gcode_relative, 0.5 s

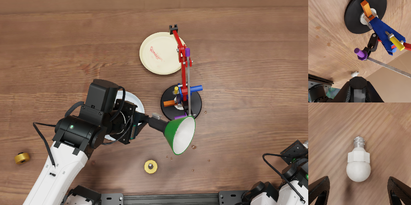R 140 -422 65, 38 -48 -79, -78 -63 1, 62. L 229 73 215, 26 -61 -75, 84 -24 49, 15. Camera 36 40 917, 32 1 -95, -2 -100 -1

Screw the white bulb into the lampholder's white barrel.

T1 G91 G1 X10.5 Y-11.3 Z-26.8 A-0.3 B-0.4 C-0.7 S62.0
T2 G91 G1 X-0.5 Y-0.3 Z-0.7 A-0.1 B0.2 C0.1 S0.0
